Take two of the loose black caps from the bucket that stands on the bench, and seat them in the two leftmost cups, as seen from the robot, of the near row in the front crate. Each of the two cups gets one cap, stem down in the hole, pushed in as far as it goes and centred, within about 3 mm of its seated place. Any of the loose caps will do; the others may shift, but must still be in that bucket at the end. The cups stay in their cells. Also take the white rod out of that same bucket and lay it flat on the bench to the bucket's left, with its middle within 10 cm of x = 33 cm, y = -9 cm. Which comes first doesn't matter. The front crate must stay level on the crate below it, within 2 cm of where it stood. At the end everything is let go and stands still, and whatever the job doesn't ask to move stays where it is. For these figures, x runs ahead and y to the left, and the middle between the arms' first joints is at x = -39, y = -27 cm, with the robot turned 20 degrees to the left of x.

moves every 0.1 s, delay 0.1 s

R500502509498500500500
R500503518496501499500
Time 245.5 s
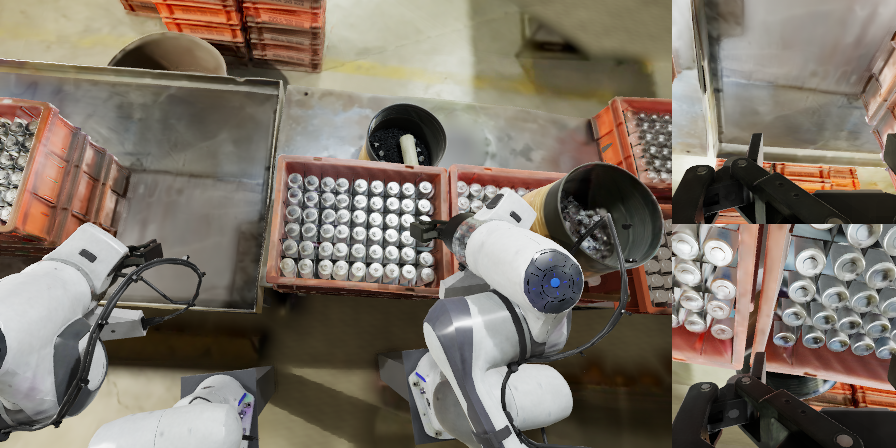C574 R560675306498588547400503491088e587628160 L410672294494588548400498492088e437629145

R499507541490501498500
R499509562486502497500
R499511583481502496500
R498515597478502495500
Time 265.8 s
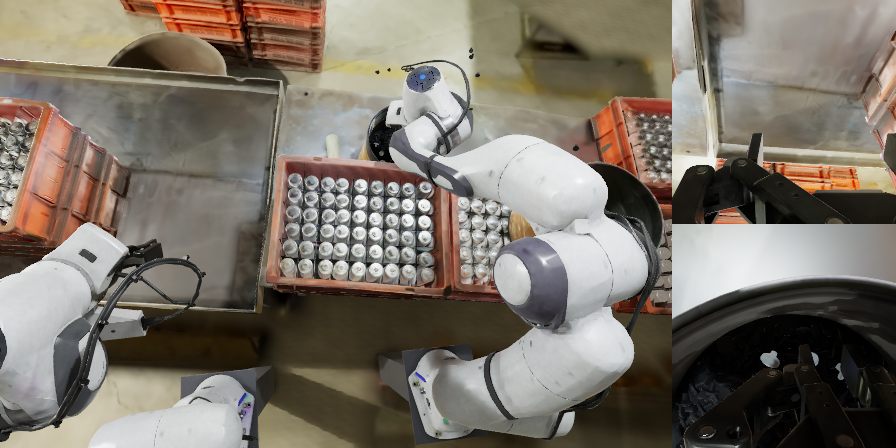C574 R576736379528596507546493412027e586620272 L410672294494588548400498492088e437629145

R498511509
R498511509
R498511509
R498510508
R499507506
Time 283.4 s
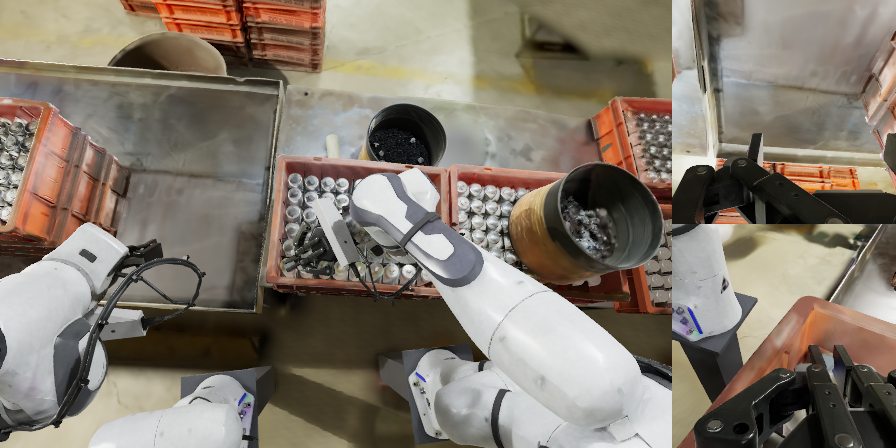C574 R481699287422550463457500590014e577602220 L410672294494588548400498492088e437629145

R499502501
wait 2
R499496501
R499491501
R500487501
R500483502
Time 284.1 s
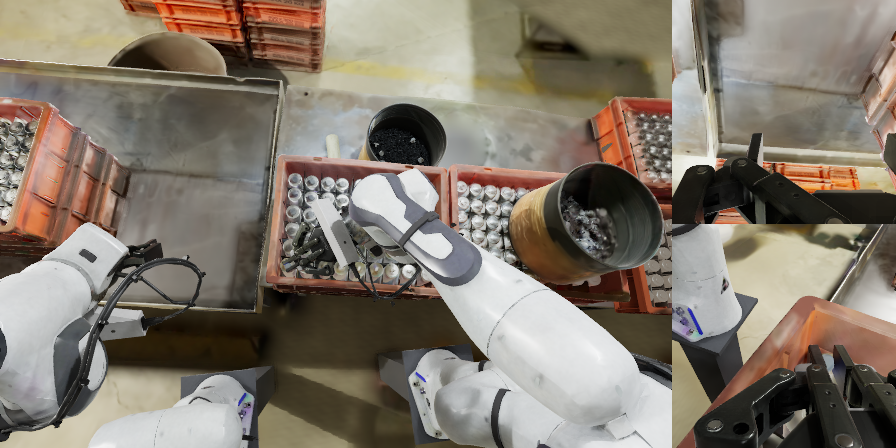C574 R480699287422550463457500590014e577602221 L410672294494588548400498492088e437629145

R501484501
R502486499
R503489498
R504490497
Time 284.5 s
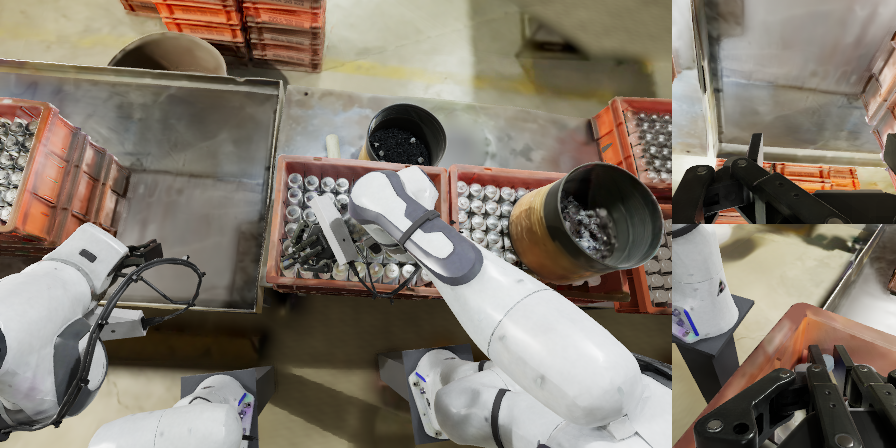C574 R479698288421549463457499590014e577602221 L410672294494588548400498492088e437629145

R504490497
R504490497
R504490497
R505492497
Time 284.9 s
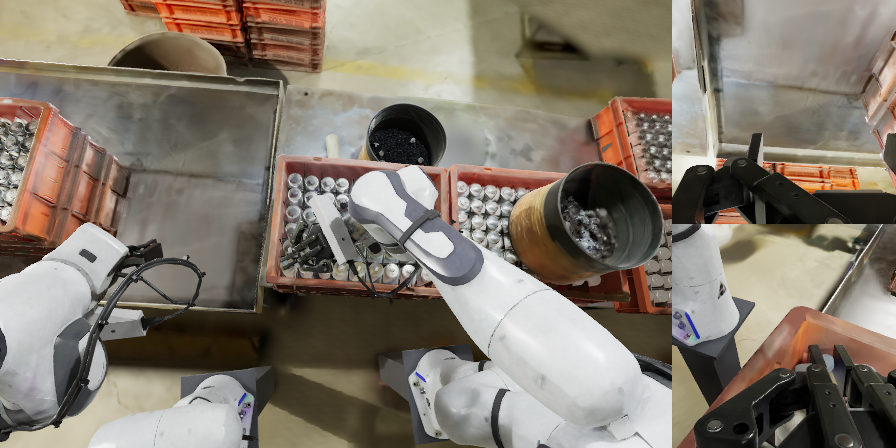C574 R479697287421549462457500590014e577602220 L410672294494588548400498492088e437629145

R506495498
R506498499
R505501499
R504503499
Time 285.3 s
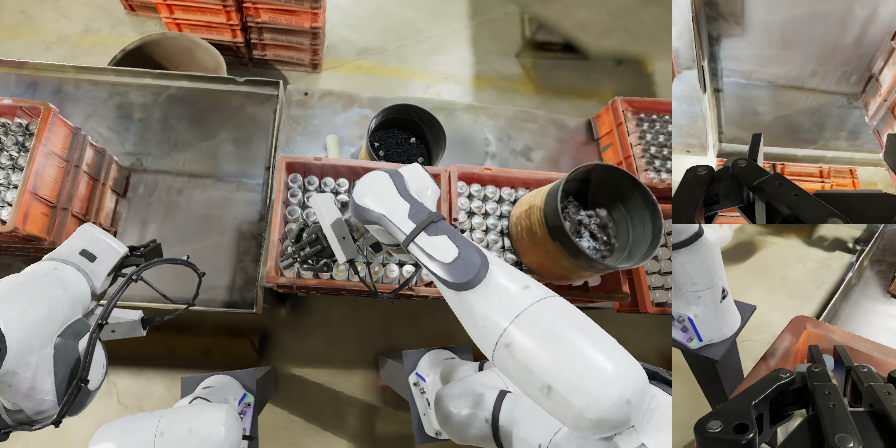C574 R480695287421549463457500590014e578601219 L410672294494588548400498492088e437629145

R503504498
R502503499
R501502499
hold
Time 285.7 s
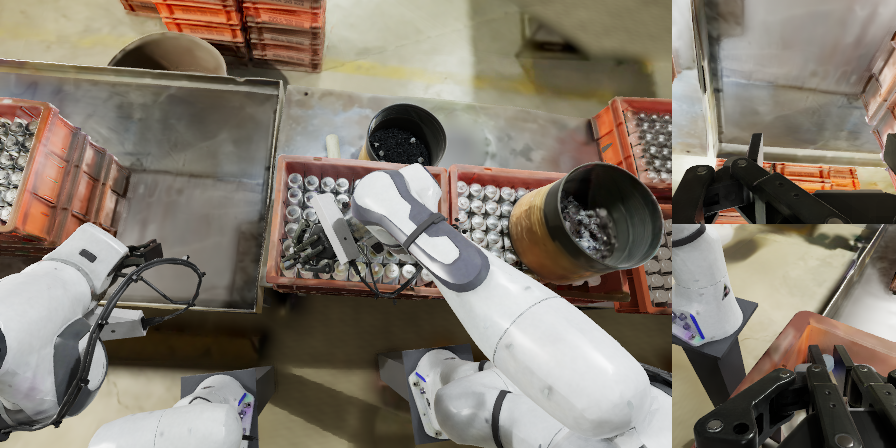C574 R480695287422550462457501590014e578601219 L410672294494588548400498492088e437629145

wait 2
R508500505
R517501510
R526501516
R531501520
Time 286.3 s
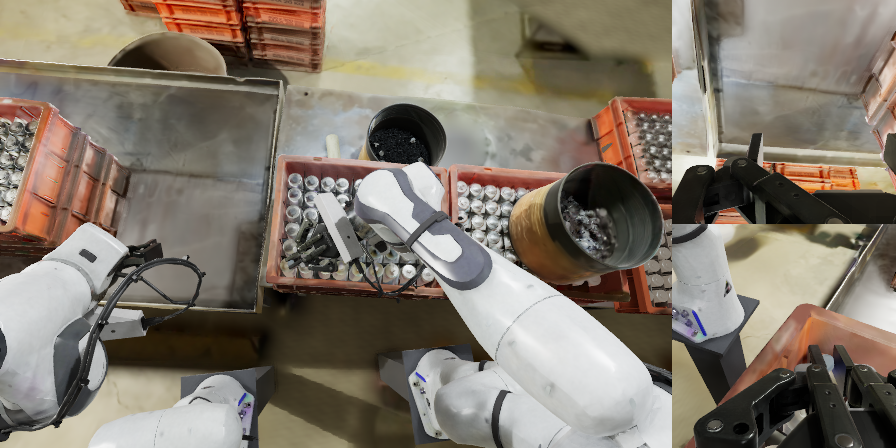C574 R484696289422550462457501590014e578601219 L410672294494588548400498492088e437629145

R528501518
R521501515
R511501509
R503501505
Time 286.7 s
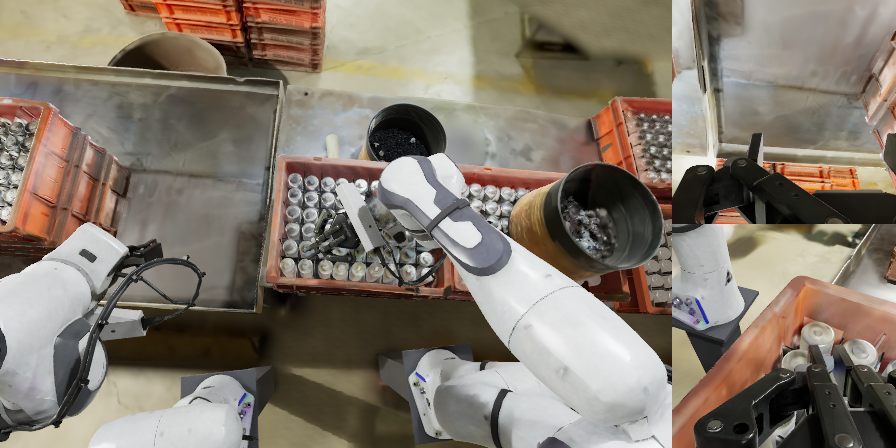C574 R493696293422550463458501591014e579601220 L410672294494588548400498492088e437629145

R498502502
R497502502
R497502502
R497502502
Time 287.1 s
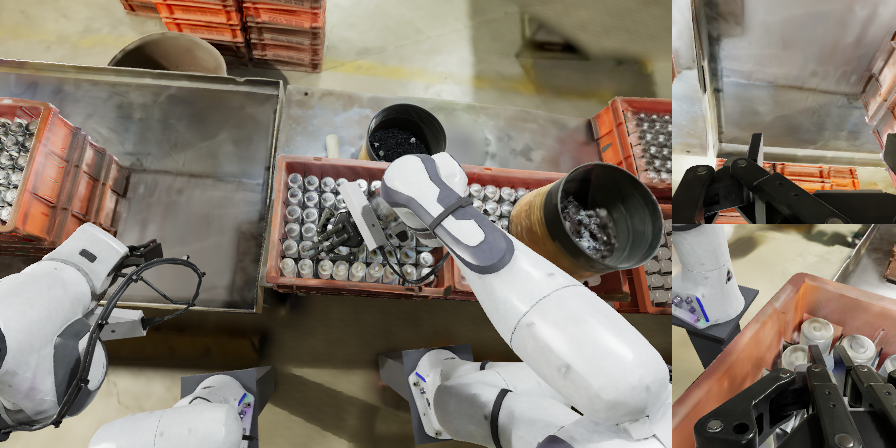C574 R493696293422550463458501591014e579601220 L410672294494588548400498492088e437629145

R497502502
R497502502
R497502502
R497502502
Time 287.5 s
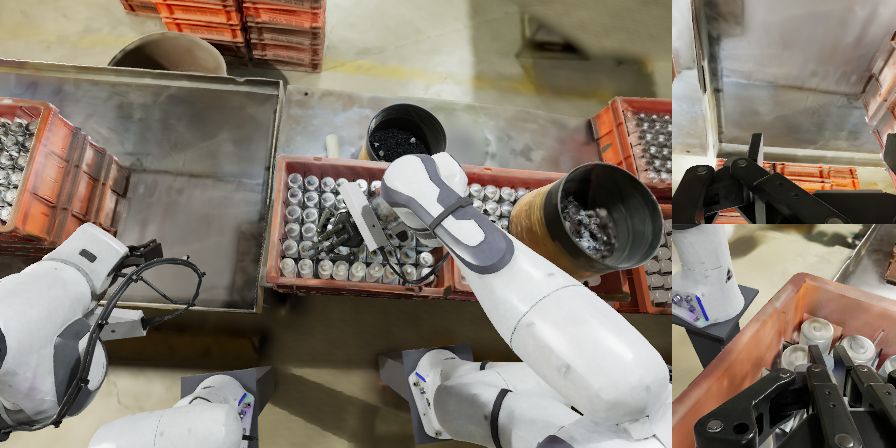C574 R493696293422550463457500590014e579601220 L410672294494588548400498492088e437629145

R498501502
R498501502
R499501502
hold
hold
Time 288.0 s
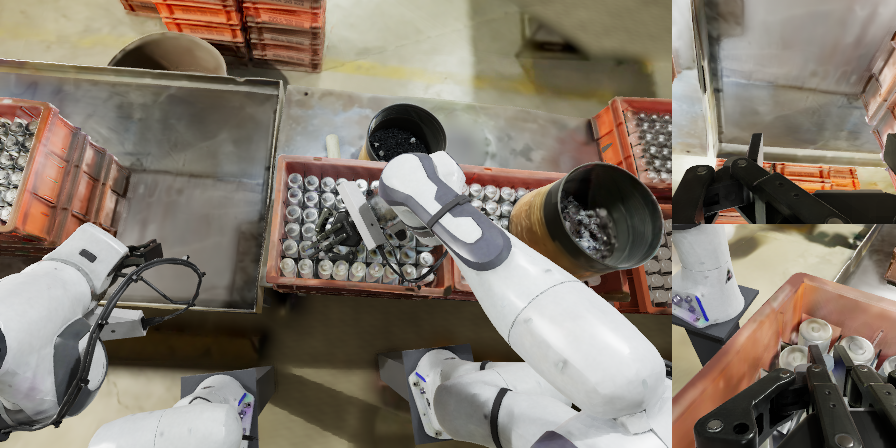C574 R493696294422549462457501590014e579601221 L410672294494588548400498492088e437629145

hold
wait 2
R491500494
R481500489
R472501484
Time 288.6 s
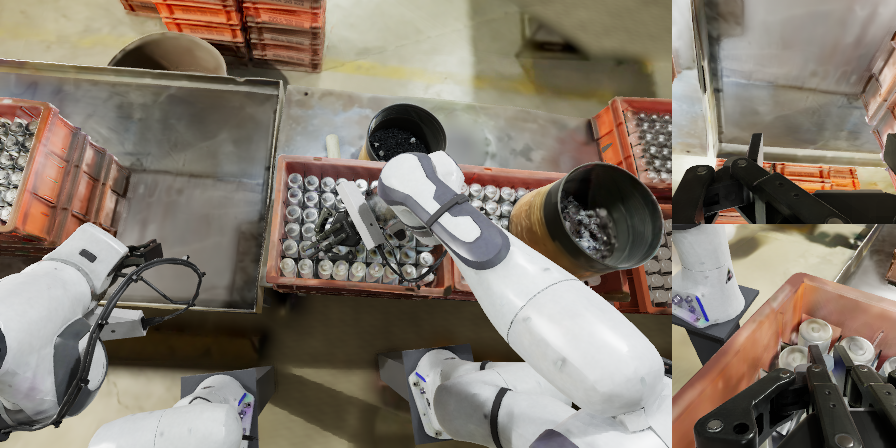C574 R492696293422550462456501590014e579601221 L410672294494588548400498492088e437629145

R465501482
R468503485499503501490
R474505489498504501490
R485505495498505501490
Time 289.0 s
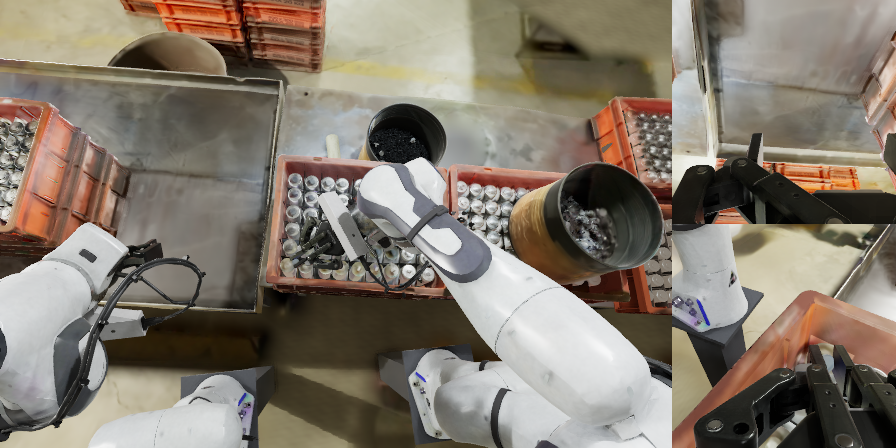C574 R483697287424551460453499588014e578601221 L410672294494588548400498492088e437629145

R491504499497505501490
R495502500497505501490
R495500500498505501490
R495499501498505501490
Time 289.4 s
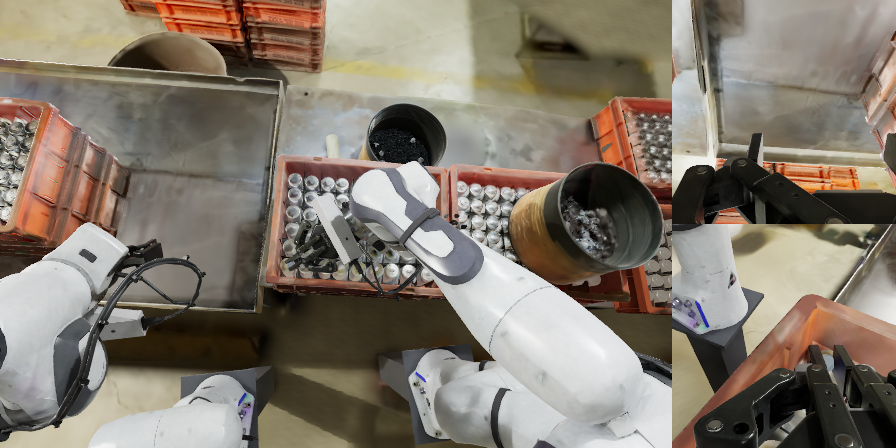C574 R482699287424551460453500588014e577602221 L410672294494588548400498492088e437629145

R495499500498505501490
R497499499498504501490
R498500498
hold
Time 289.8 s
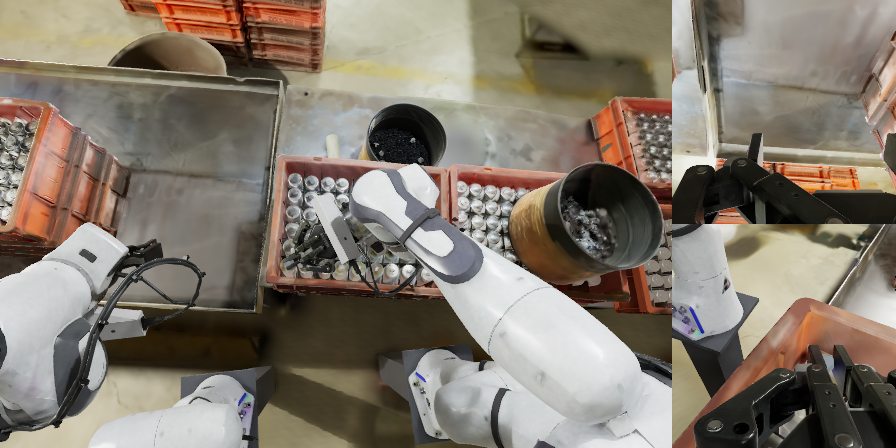C574 R481699287422550462456501590013e577602221 L410672294494588548400498492088e437629145

hold
R501498500
R502497500
R502497500
R502498500
R501498499
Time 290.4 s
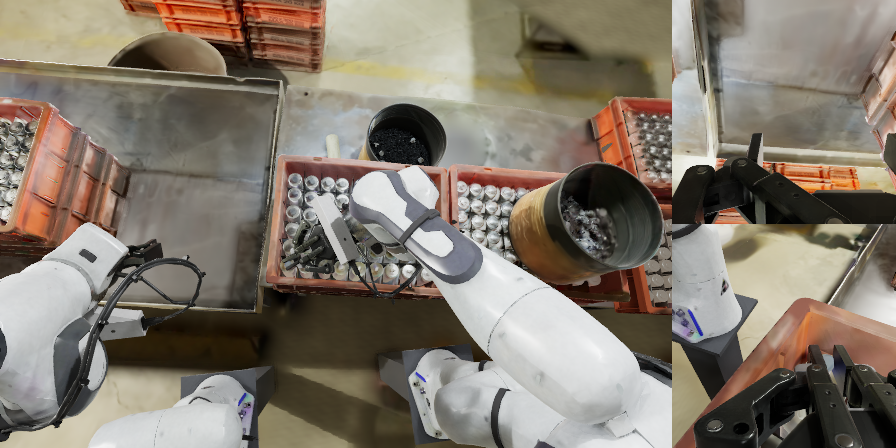C574 R481699287422549462457501590013e577602221 L410672294494588548400498492088e437629145

R501498499
R501498498
R501498499
hold
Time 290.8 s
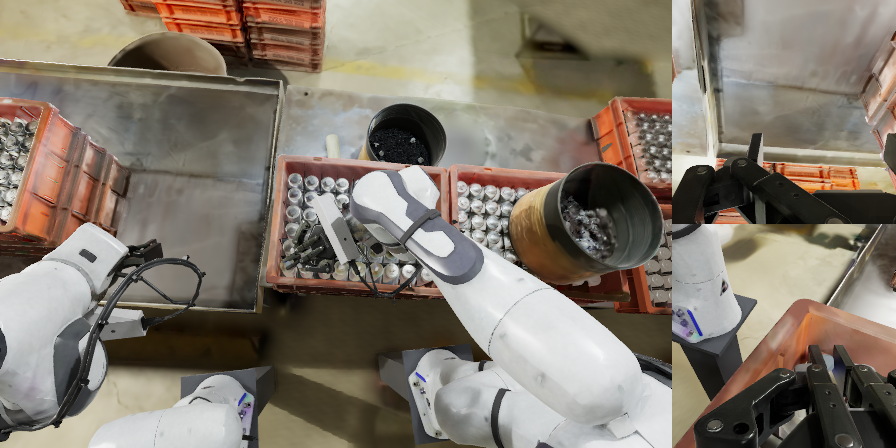C574 R481698287422550463457501590013e577602221 L410672294494588548400498492088e437629145

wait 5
R500502499
R499504499
R499505499
R498506499
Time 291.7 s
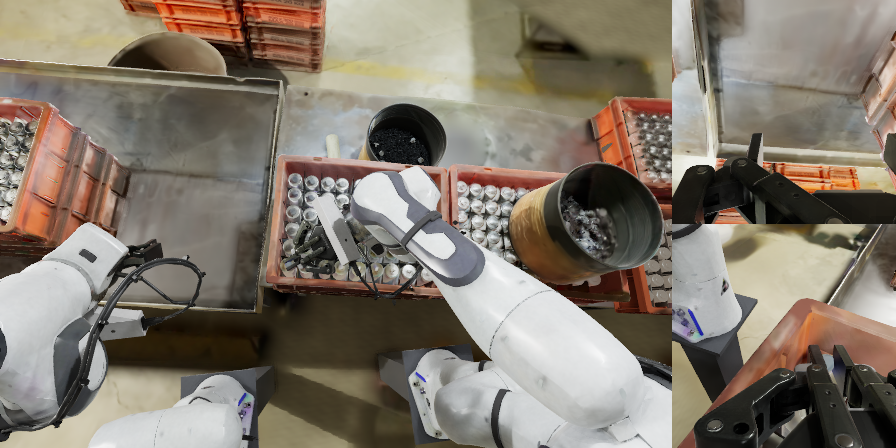C574 R481699287422550462457501590013e578601220 L410672294494588548400498492088e437629145

R498506500
R498505501
R497504501
R497503502
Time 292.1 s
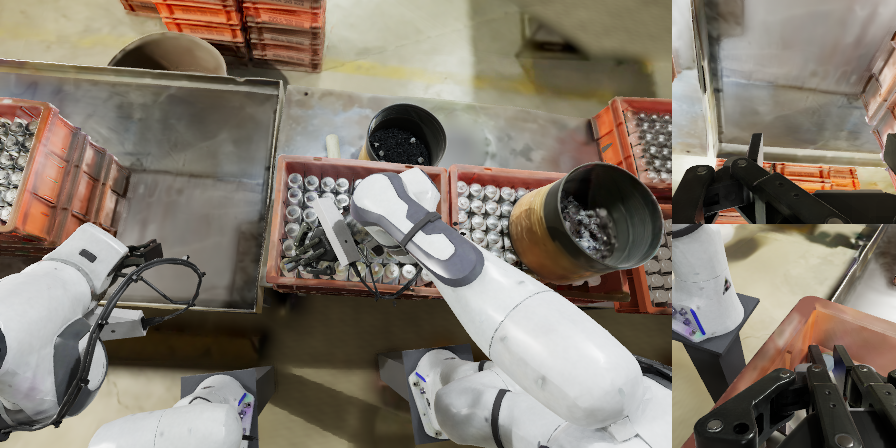C574 R481699286422550462457502590013e578601220 L410672294494588548400498492088e437629145

R497503502
R497503502
R497503502
R498503502
R498503502
R498503502
R498503501
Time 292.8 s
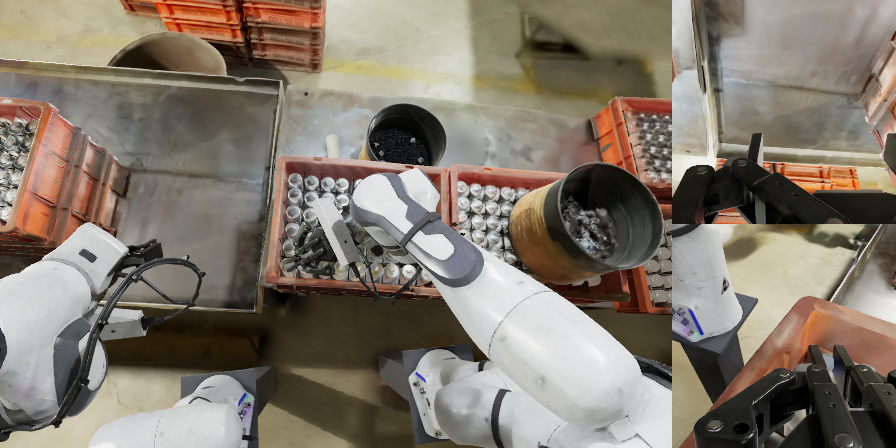C574 R481700287422550463457501590013e577601220 L410672294494588548400498492088e437629145

R498502501
R499502501
R499502501
R499502501500499500514
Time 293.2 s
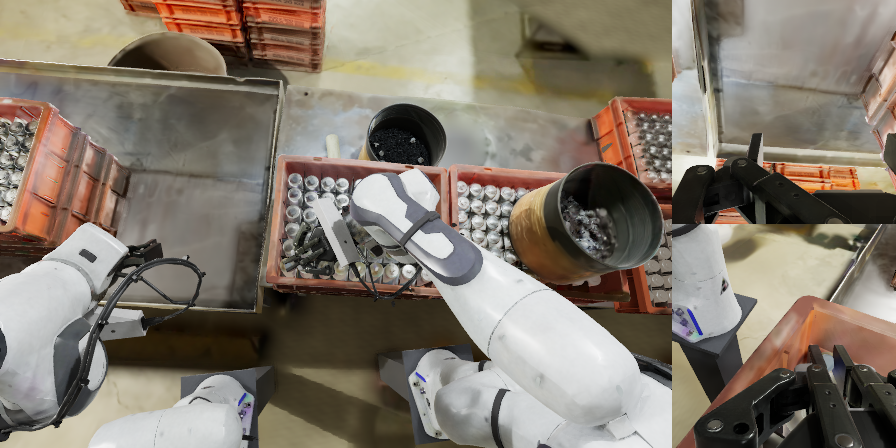C574 R481700287421549463457501590013e577602221 L410672294494588548400498492088e437629145

R499500501500499500513
R500498501500500500513
R501498501
R501498500
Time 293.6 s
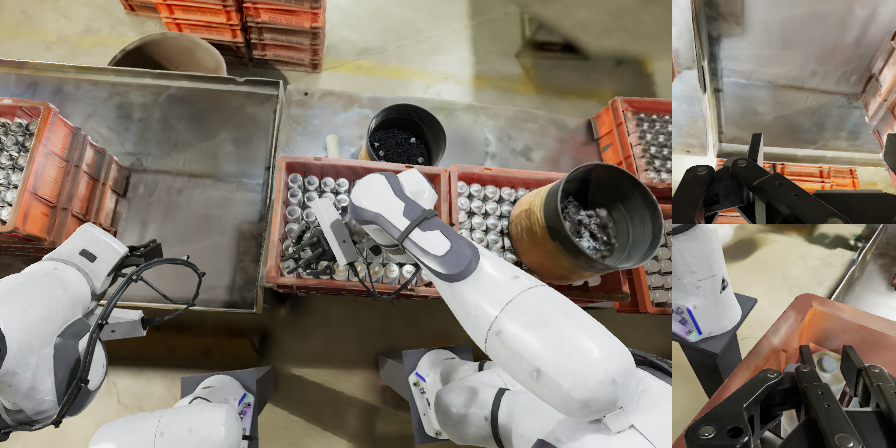C574 R480701287422549462457501590027e577602222 L410672294494588548400498492088e437629145

R501498500
R501498500
R501498500
R502498500
R502498499
R502499499
R502499499
R502499499
R502499499
R502499499
R502499499
R502499499
R502499499
R502499499
R501499499
R501499498
R501499498
R501500498
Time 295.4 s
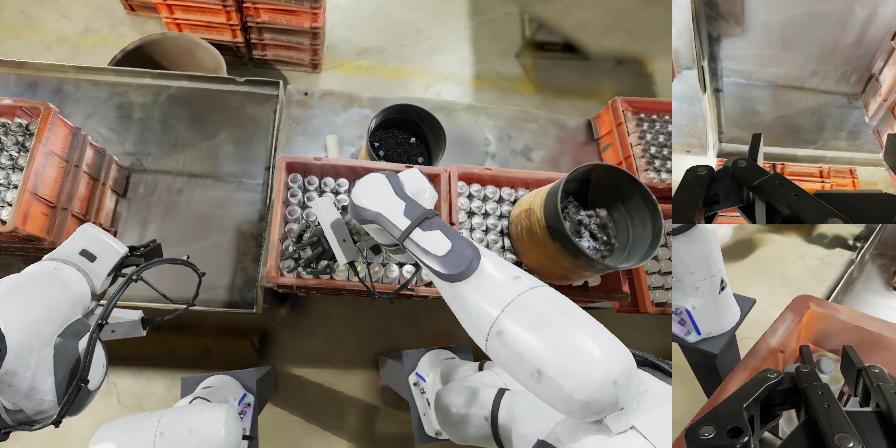C574 R480700287421549463458501591027e577602222 L410672294494588548400498492088e437629145

R501500498
R501501498
R501501498
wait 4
R506487505
R511475510501500498500
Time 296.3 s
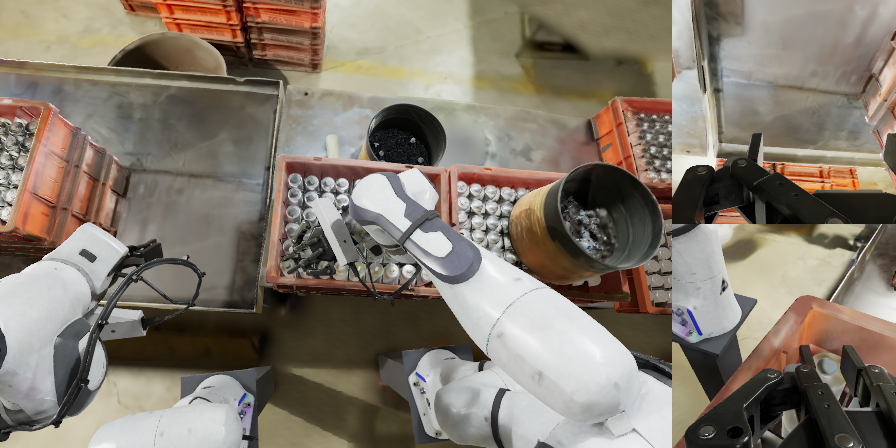C574 R481700287422549462457501590027e578602220 L410672294494588548400498492088e437629145

R520457526502501496500
R527442541504502495500
R534440554505504493500
R539445562506504491500
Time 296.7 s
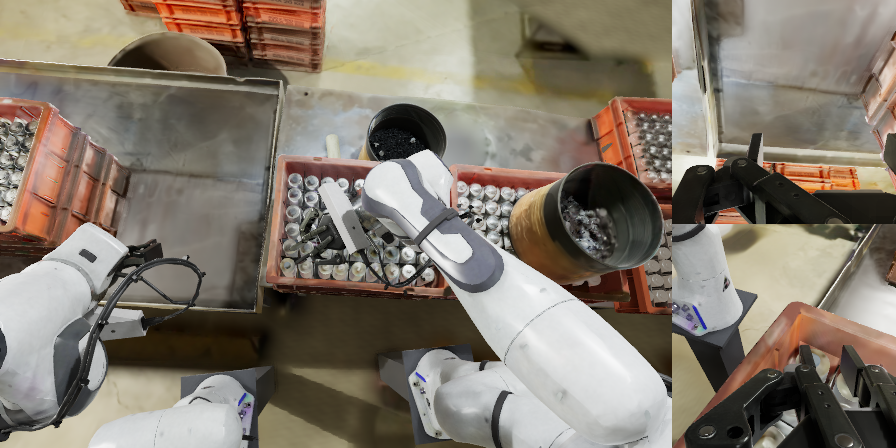C574 R488687295425555465458501591027e579601217 L410672294494588548400498492088e437629145

R543461568506504489500
R544473572506504488500
R545486576506504487500
R544496580506504486500
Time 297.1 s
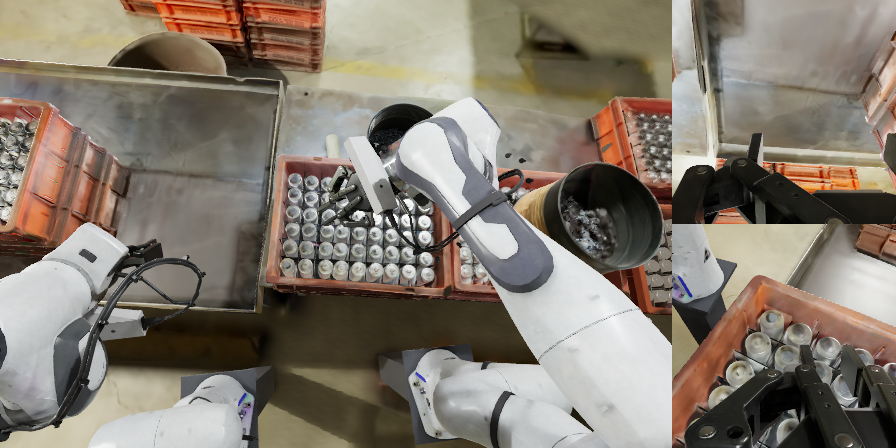C574 R505675313432569475464498593027e580601217 L410672294494588548400498492088e437629145

R543503583505504486500
R543507586504504486500
R543510588505504485500
R543511589505504485500
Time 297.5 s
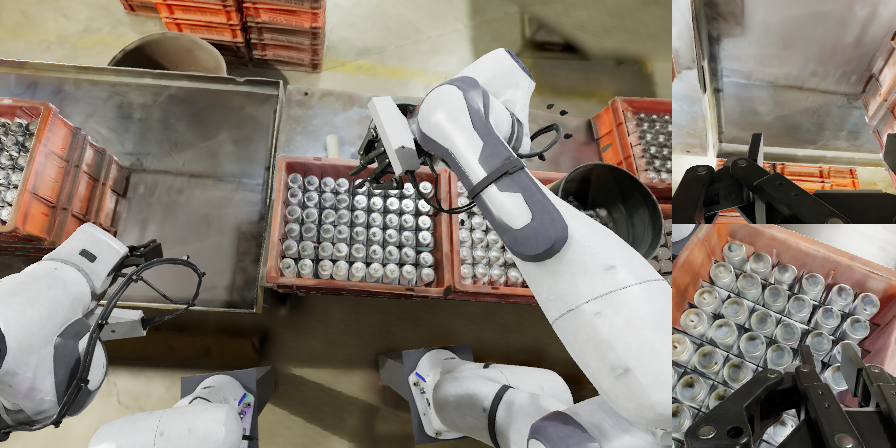C574 R519674330442580483469497595027e580602224 L410672294494588548400498492088e437629145

R541521588505504486500
R540531586505503487500
R535550579504502489500
R530564573503502491500
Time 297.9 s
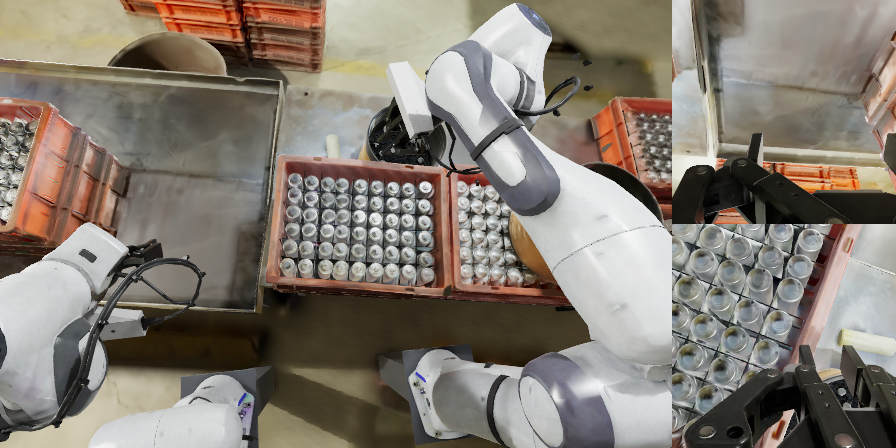C574 R535677350456589491473496596027e581603238 L410672294494588548400498492088e437629145

R523579562502501493505
R518587553502500495505
R510590543502499497507
R505591536502498497500
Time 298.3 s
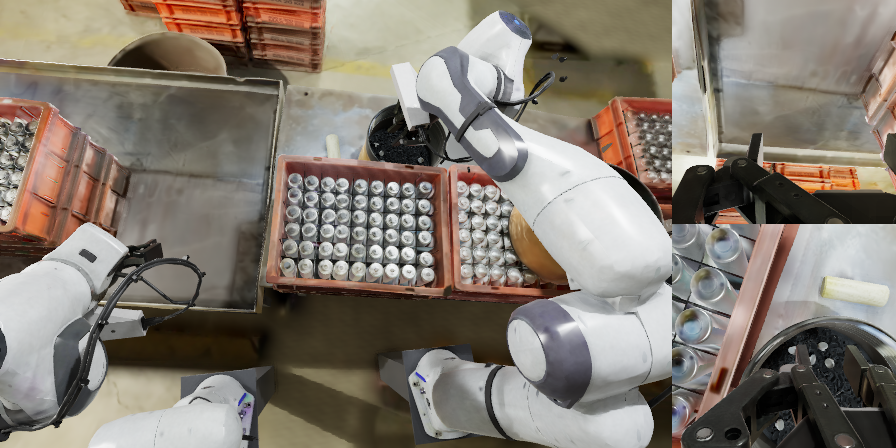C574 R545699367464593495477496597031e582609253 L410672294494588548400498492088e437629145

R497588526501497498500
R490584519501497498500
R485569513501497499500
R483555509501497499500
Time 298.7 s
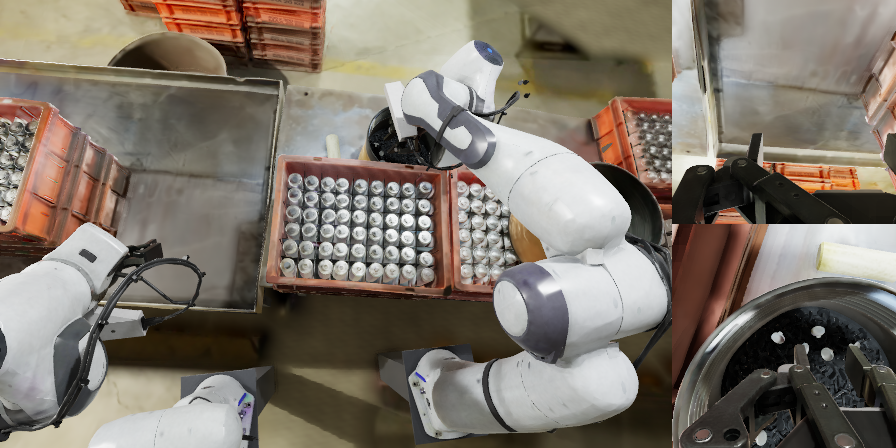C574 R546719371465594495478496597034e582613262 L410672294494588548400498492088e437629145

R486537506501496500500
R490524506501496500500
R493517506502497500500
R495515506502497500500
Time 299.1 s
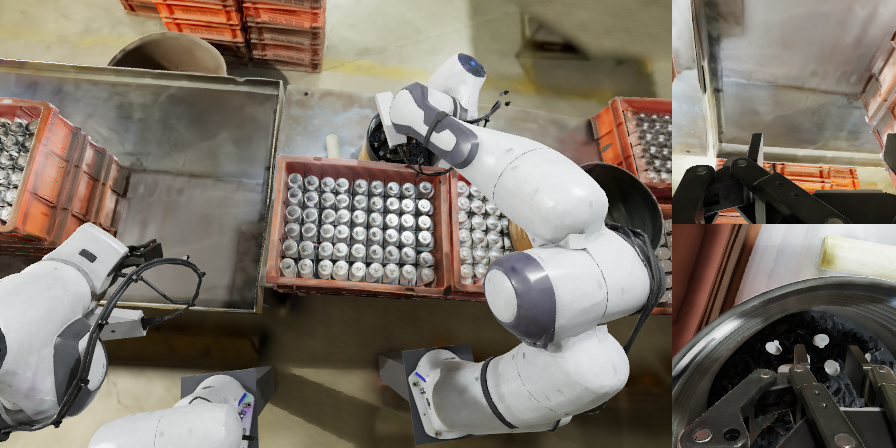C574 R543726372466594495477497597034e581616266 L410672294494588548400498492088e437629145

R495515505501497500500
R494515504501497500500
R495515504
R496513504
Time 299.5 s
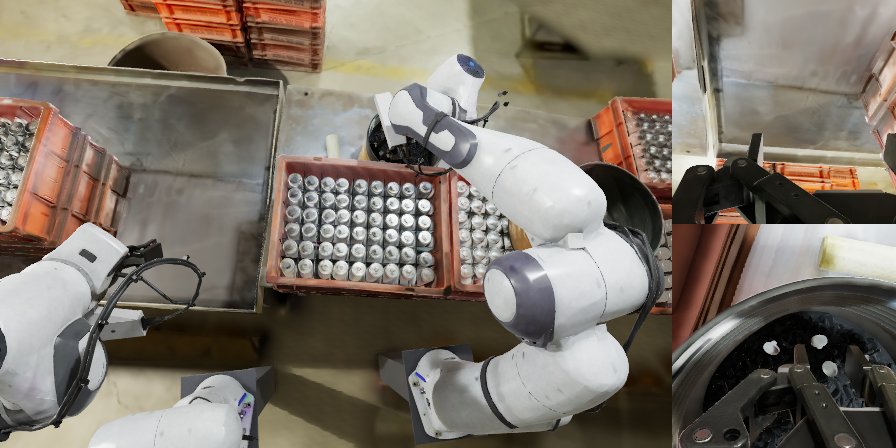C574 R542728372466594495475496597034e580617267 L410672294494588548400498492088e437629145

R498509504
R500503503
R501498503
R501496503
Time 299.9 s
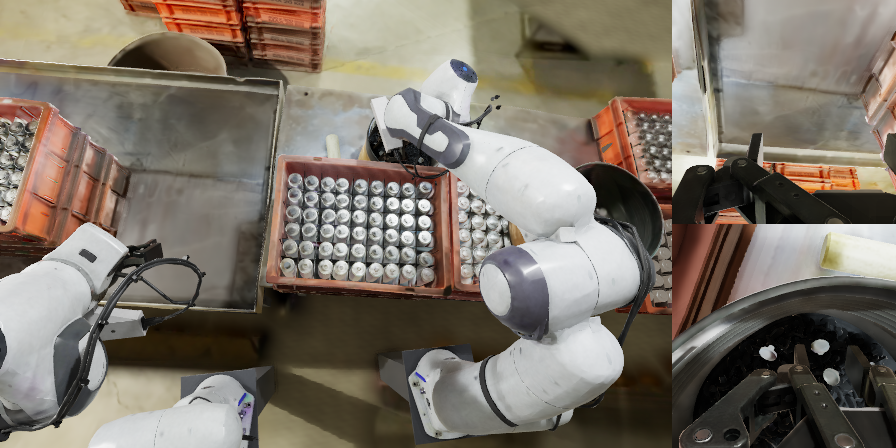C574 R542731373466594495475496597034e580618269 L410672294494588548400498492088e437629145

R500496501
R499498499
R499499498
R499499497
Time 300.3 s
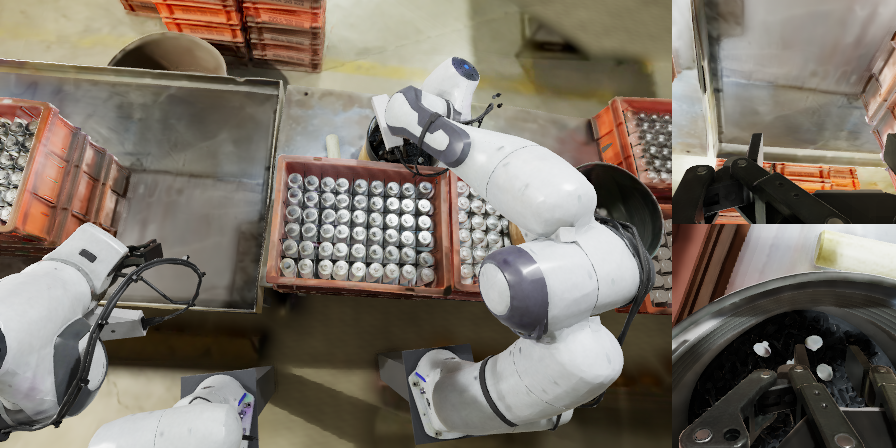C574 R542730374466594496475495597034e580618269 L410672294494588548400498492088e437629145

R499499497
R500499498
hold
hold
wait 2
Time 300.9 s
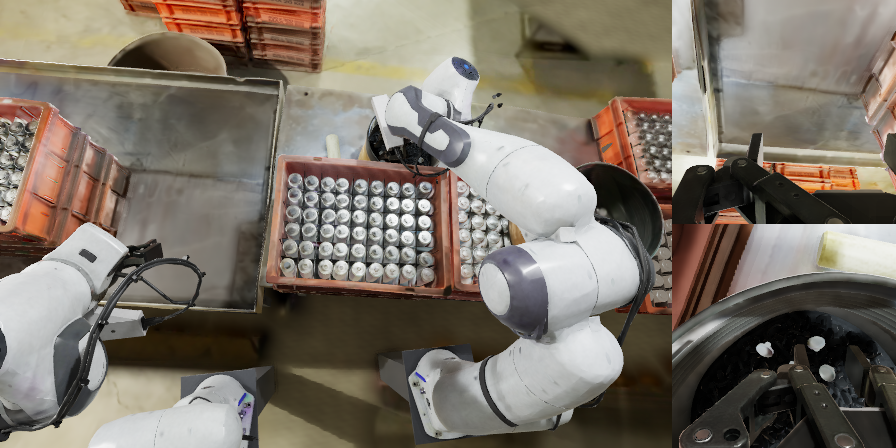C574 R542730373466594495474496597034e580618269 L410672294494588548400498492088e437629145

hold
R496507498
R493514497
R490520496
R489525497
R490524499
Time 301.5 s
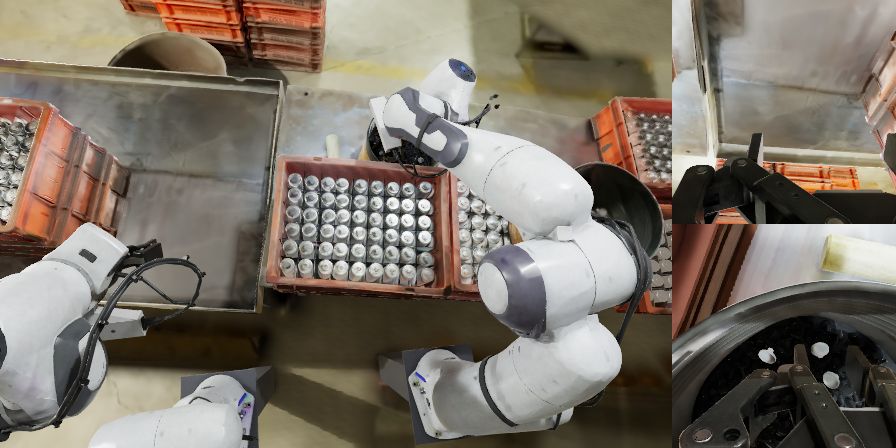C574 R540733372466594494474497596034e579619270 L410672294494588548400498492088e437629145

R492521500
R495514501
R497508501
R498505501
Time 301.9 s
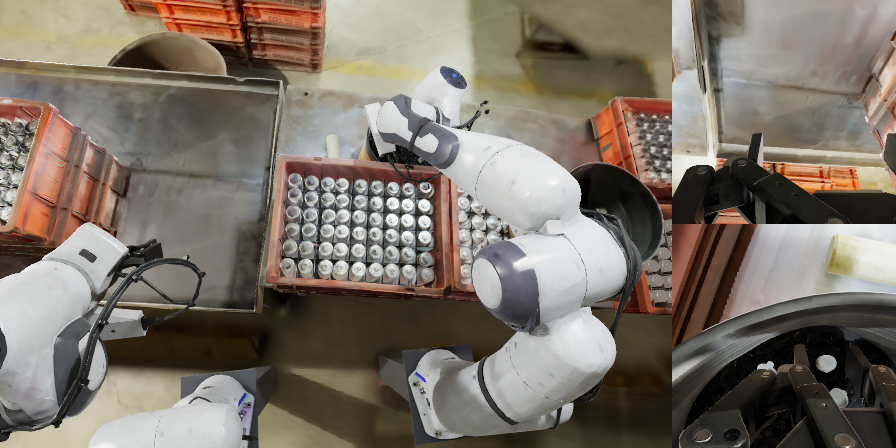C574 R539738372466594493474498596034e579620272 L410672294494588548400498492088e437629145

R498503501
R498503501
R498503501
R498503500
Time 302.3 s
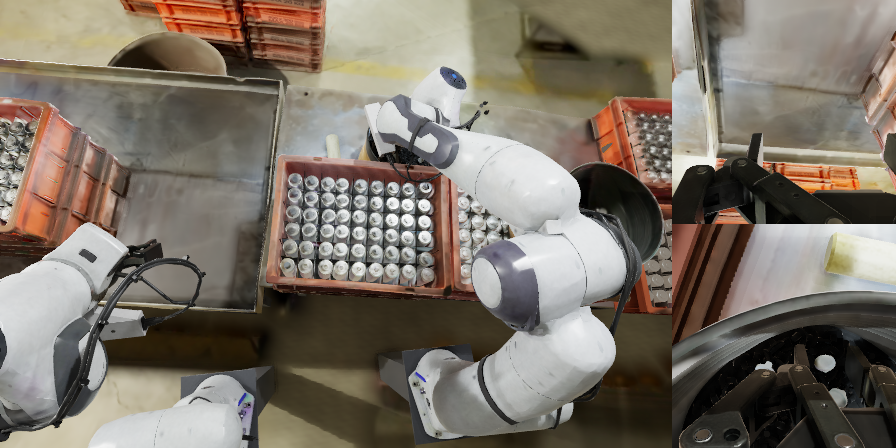C574 R539738373466594494475497597034e578620272 L410672294494588548400498492088e437629145

R498503499
R499501499
hold
hold
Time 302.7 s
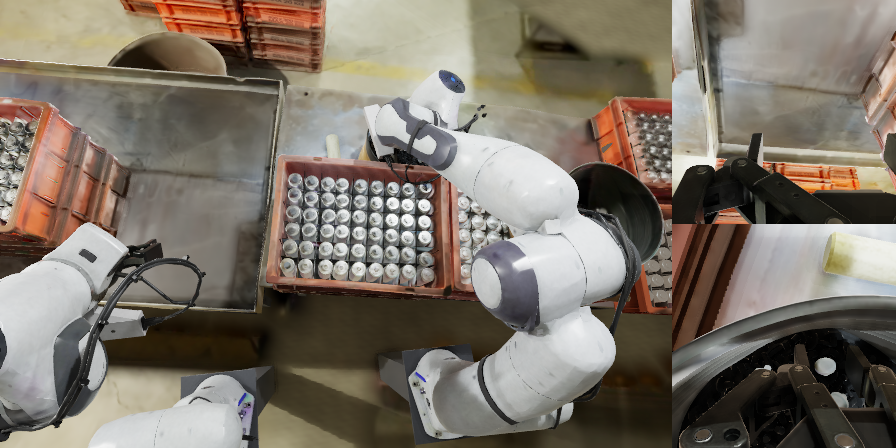C574 R538739372466594495475496597034e578620272 L410672294494588548400498492088e437629145

hold
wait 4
R501499500500500500466
R500499500500500500466
R500499500500500500468
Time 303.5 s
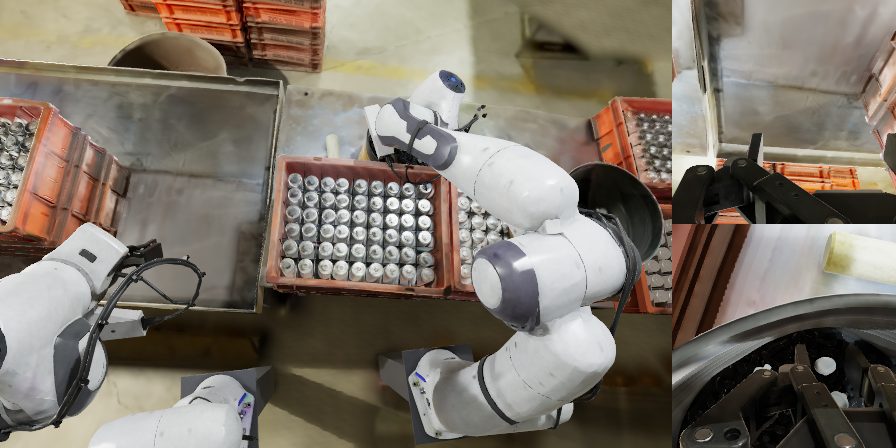C574 R538739372466594495475496597015e579620272 L410672294494588548400498492088e437629145

R500499500500500500485
R500499500500500500486
R500499500500500500486
R504487500
R509475501
R516453501
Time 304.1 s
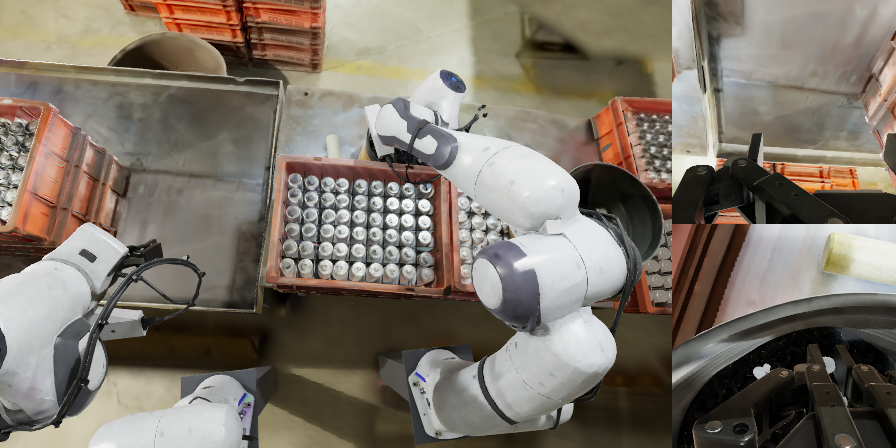C574 R538738373466594496475495597014e579620271 L410672294494588548400498492088e437629145

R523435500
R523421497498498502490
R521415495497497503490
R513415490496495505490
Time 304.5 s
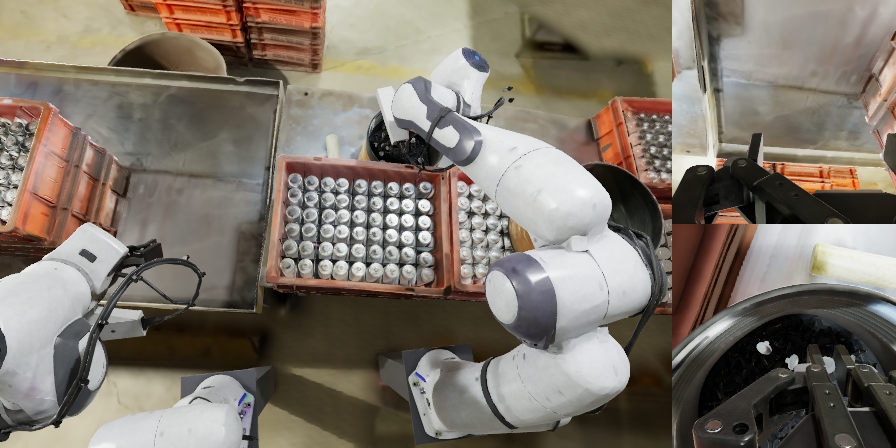C574 R543719374463593496475494597012e581615265 L410672294494588548400498492088e437629145

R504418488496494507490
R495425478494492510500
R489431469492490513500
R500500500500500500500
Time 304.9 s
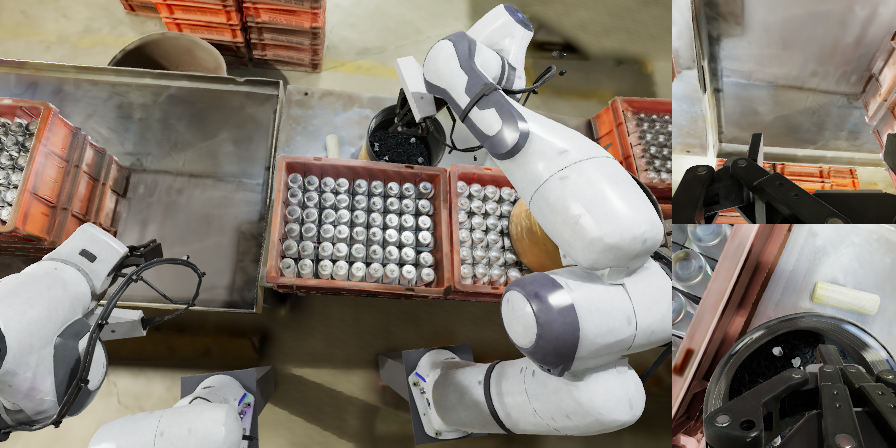C574 R544693368456589490469495595000e583611257 L410672294494588548400498492088e437629145

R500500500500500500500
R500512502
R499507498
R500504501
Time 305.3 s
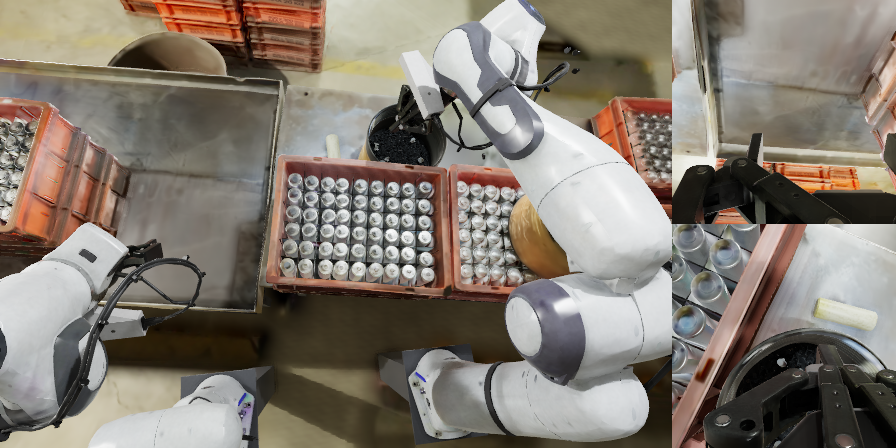C574 R543690367453588490468494594000e583609255 L410672294494588548400498492088e437629145

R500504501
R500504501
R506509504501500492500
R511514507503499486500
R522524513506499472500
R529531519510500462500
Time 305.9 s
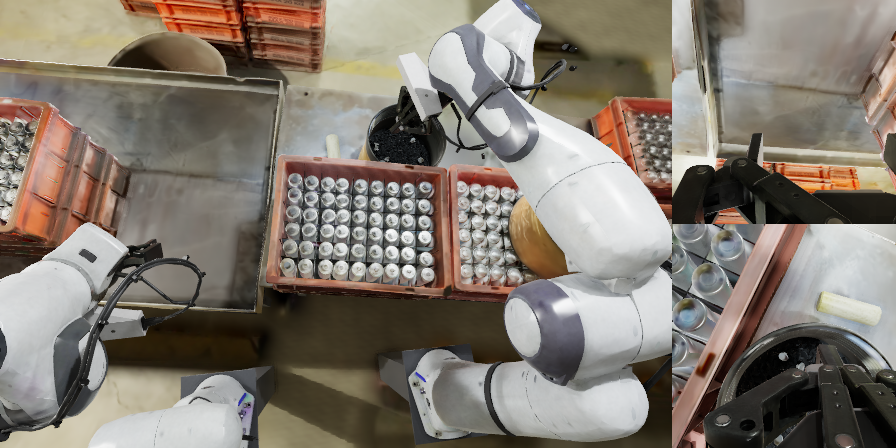C574 R546692367463592490465496594000e582610256 L410672294494588548400498492088e437629145

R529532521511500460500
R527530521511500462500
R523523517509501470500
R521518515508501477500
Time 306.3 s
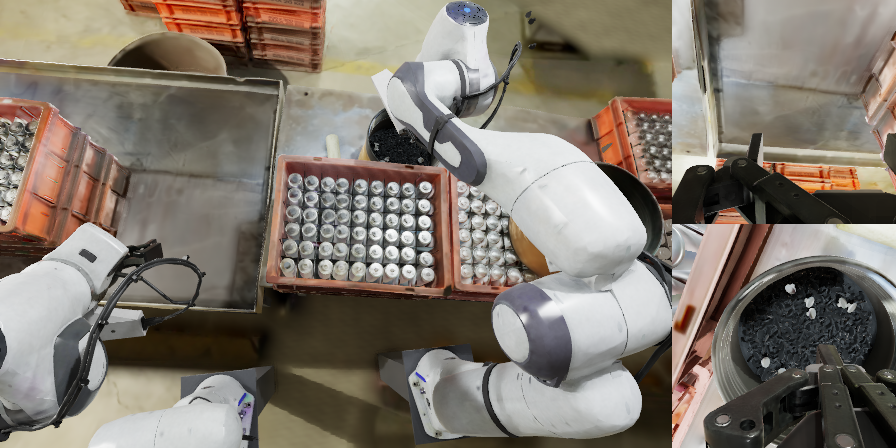C574 R553701372501600499463502593000e579610257 L410672294494588548400498492088e437629145

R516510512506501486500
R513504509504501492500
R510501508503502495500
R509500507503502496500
